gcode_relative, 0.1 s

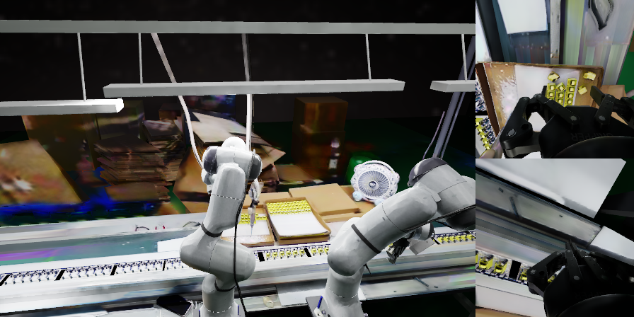R 208 -609 166, 4 2 -100, -39 92 0, 7. L 639 156 234, -1 0 -100, 100 1 -1, 88. Camera -672 244 1124, 91 -11 -40, -12 -99 0

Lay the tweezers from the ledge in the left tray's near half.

T1 G91 G1 X3.4 Y9.1 Z7.6 A0.0 B0.0 C0.0 S5.3
